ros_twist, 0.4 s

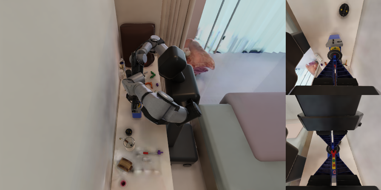R 290 -7 224, 3 82 -57, 100 -4 -1, 11. L 289 32 219, -1 -14 -99, 100 -4 -1, 8. Camera 231 654 1118, 1 -61 -79, -100 -1 0

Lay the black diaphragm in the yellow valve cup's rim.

right_twist: {linear: {x: -0.005, y: 0.001, z: -0.009}, angular: {x: 0.22, y: -0.01, z: -0.01}}
right_gripper: {position: 0.000}
left_twist: {linear: {x: 0.001, y: 0.002, z: -0.001}, angular: {x: 0.02, y: 0.00, z: 0.00}}
left_gripper: {position: 0.000}
